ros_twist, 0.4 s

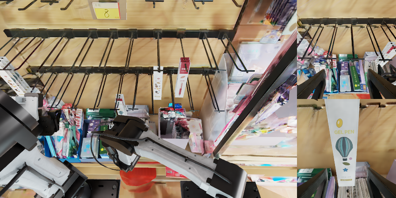R 357 143 312, 99 -1 -11, -1 -100 0, 60. L 240 348 557, 89 2 -46, 2 -100 0, 63. Camera -82 -1 1051, 61 2 -79, 2 -100 -1

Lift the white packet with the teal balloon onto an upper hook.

right_twist: {linear: {x: 0.028, y: 0.000, z: -0.002}, angular: {x: 0.00, y: 0.00, z: 0.00}}
right_gripper: {position: 0.062}
left_twist: {linear: {x: 0.000, y: 0.000, z: 0.000}, angular: {x: 0.00, y: 0.00, z: 0.00}}
left_gripper: {position: 0.062}
